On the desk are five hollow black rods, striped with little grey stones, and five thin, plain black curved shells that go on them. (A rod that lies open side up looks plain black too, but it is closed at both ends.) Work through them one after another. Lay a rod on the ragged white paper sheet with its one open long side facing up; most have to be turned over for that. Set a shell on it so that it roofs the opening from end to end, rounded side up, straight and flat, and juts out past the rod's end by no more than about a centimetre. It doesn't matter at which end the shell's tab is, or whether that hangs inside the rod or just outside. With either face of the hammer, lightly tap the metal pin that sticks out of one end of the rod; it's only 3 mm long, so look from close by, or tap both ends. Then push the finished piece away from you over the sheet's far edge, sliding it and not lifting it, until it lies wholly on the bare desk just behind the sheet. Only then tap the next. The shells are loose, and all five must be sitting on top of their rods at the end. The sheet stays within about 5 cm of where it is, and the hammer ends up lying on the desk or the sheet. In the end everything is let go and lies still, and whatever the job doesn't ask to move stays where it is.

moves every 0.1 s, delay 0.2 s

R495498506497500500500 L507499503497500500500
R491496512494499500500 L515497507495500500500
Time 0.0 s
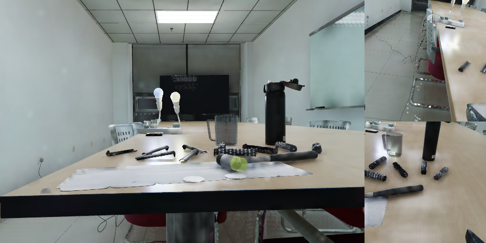C500 R570493322500514599600492501089 L417489326495509599599490506088

R486487521492500501500 L522491511493498500500
R483481527491500502500 L526487514492497500500
R484483525492501502500 L522488513493496500500
R484485525491501502500 L523489514492496500500
R483487526489501501500 L526490515490496500500
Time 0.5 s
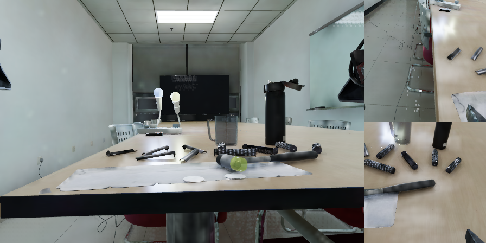C500 R563492329497530595600492506089 L429489330498524597600492503088

R482488525488500501500 L528492514490497500500
R482491524487500501500 L527494513489497500500
R481491525486500501500 L528495514488497500500
R482492524486500501500 L527495513489497500500
R483493523486500501500 L528496512488497501500
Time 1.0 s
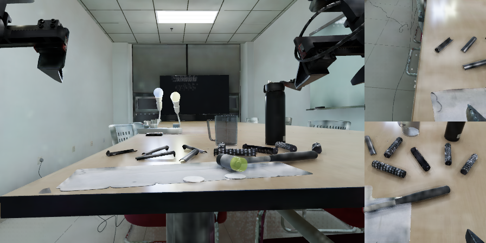C500 R553486344495550586600495509089 L445485338496542591600495507088

R481493522486500501500 L529495513488498501500
R481494520487499501500 L527495513488498501500
R487496513490499501500 L524496510489498501500
R492498507493500501500 L521497508490499501500
R494498504495500501500 L517499506492499501500
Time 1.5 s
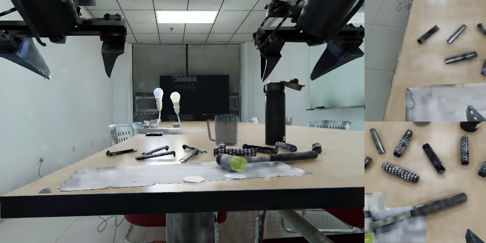C500 R546482355493566575599498510089 L460482345494558581600497509088

R495498504496500501500 L513499505493499501500
R496498503497500501500 L510499504495499501500
R498498502 L506498502496499501500
R499498500 L505499501497500501500
R499498500 L505498502497500501500
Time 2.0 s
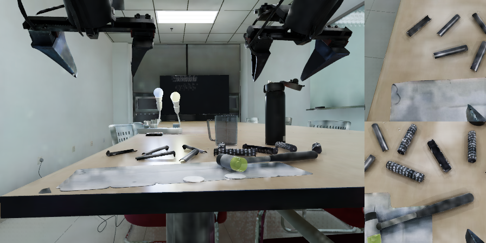C500 R544482357493570571599500511089 L467481348494566575599498510088

R499498499 L506498502
R499498499 L505498502498499501500
R500498499 L505498502497499501500
R500498500 L503499502
hold
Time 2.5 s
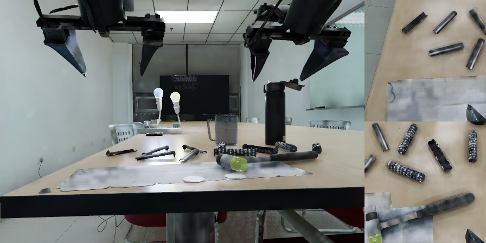C500 R544482357493570571599500510089 L470481349493569572599499510088

R500498499
R500498499 L499498500
L499498500
R500498500
R500498500
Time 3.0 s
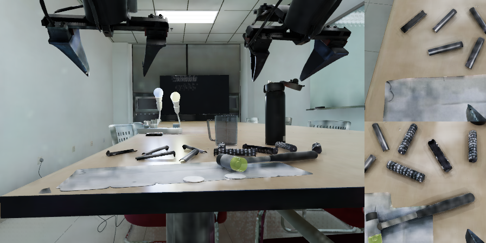C500 R544482357493570571599500510089 L471481349493570571599499510088

R500498500
hold
hold
R503503505499498500489 L497504507499503501491
R506508510499495499489 L494508513499506501491
R509515516498491498483 L492515523498510501485
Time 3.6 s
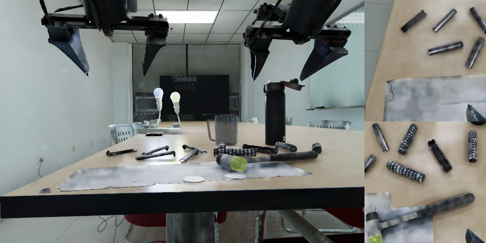C500 R543482358492571570599500511085 L471481349493570571600500509085

R512517522498489498488 L492519528497513501489
R510515521498489498493 L494517527497514500494
R510515522499488498488 L494517527497515500489
R511516523499487498489 L494517529498515500490
R511518523498487499493 L493518529498515500494
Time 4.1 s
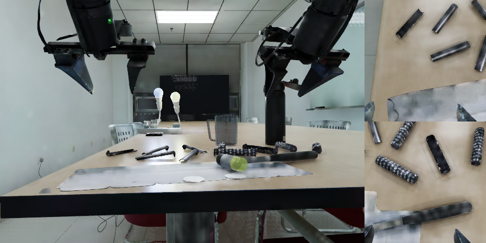C500 R551490366486574565597499523064 L465489361503574567600501494066

R512517523498487498488 L493518529498516500489
R512518524498486498489 L494517531498517500490
R511519521498487498493 L494515530499516500494
R511519519497487499493 L494515530499516500489
R511518519497487499494 L493515531498516500490
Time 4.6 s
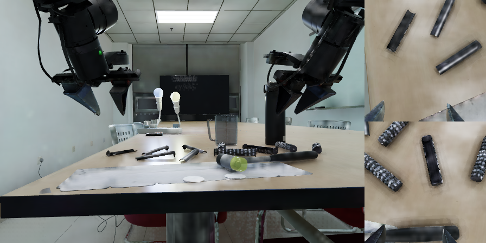C500 R558499378476578558592499540047 L460499375516578560596501474051

R510517518497488499500 L493515529498515500494
R506514511498491499500 L494515524498514500493
R502509506499493499500 L495513519498513500493
R500504504499494500500 L496510516498511499500
R501503503499496500500 L498507513499509499500
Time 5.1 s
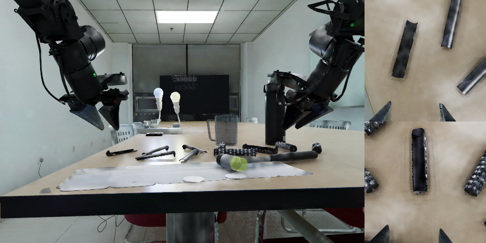C500 R563506385469580551586499552041 L455507389526581553590500456036

R501504501499497500500 L499506510499508499500
R499504500 L500504506499506499500
R499502499 L500503504500505499500
R498501499 L500502505500505499500
R498500499 L500502506500505499500
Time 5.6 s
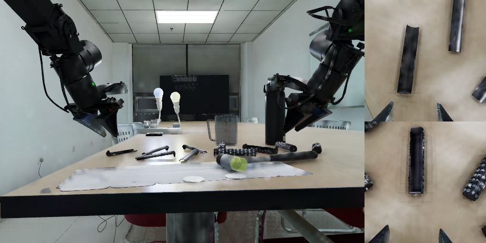C500 R564508387469581550584499554041 L454511393530582549585499448036

R498500499 L499503506499504499500
R498501499 L499503505499504499500
R498501498 L500502504500504499500
R498501498 L501500501500503498500
R498501498 L502498500500502498500
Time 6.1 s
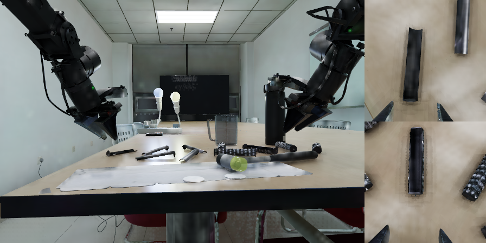C500 R564507387469581550584499554041 L453513396532583546583499445036

R498501498 L502498500
R498501498 L502498500
R499501499 L502499500
L502498500
L502498500
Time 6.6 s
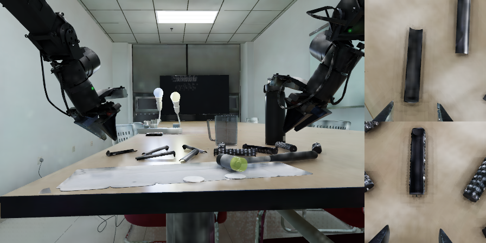C500 R564507387468581550584499555041 L453513396532583546583499444036

L502498500
L502499500
L502499499
hold
hold
hold
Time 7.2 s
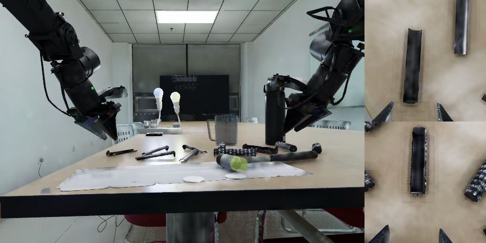C500 R564508387468581549583500555041 L453512396533582546583498444036

R496502505
R493505510
R486509519
R481512526500500499500 L501498501
R481513527
R485511523
